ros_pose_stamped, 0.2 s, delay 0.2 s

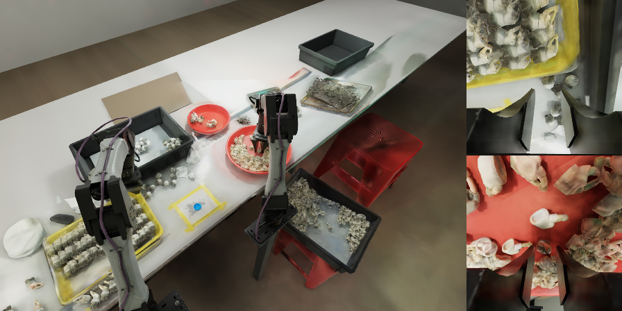R 273 -452 19, 0 1 -100, -88 -47 0, 27. L 398 80 89, 10 31 -94, 98 -21 3, 33. Camera -211 120 837, 50 -42 -76, -65 -76 0
right_pose: {position: {x: 0.2732, y: -0.4525, z: 0.0189}, orientation: {x: -0.858, y: 0.514, z: 0.001, w: 0.003}}
right_gripper: {position: 0.0273}
left_pose: {position: {x: 0.3976, y: 0.0803, z: 0.0893}, orientation: {x: -0.767, y: -0.620, z: -0.139, w: 0.092}}
left_gripper: {position: 0.0334}

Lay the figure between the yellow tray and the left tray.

right_pose: {position: {x: 0.2733, y: -0.4525, z: 0.0190}, orientation: {x: -0.858, y: 0.514, z: 0.001, w: 0.003}}
right_gripper: {position: 0.0265}
left_pose: {position: {x: 0.4007, y: 0.0570, z: 0.0678}, orientation: {x: -0.736, y: -0.659, z: -0.132, w: 0.079}}
left_gripper: {position: 0.0326}
